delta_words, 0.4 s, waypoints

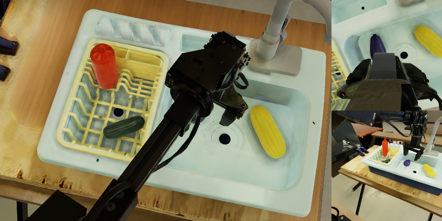R 60 638 279, -3 100 3, 86 4 -50, 51. Camera 718, 0 92 39, 100 0 0

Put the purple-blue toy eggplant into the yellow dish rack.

R left 15 down 3 away 20 tipaway 1 cw 5 tipleft 2
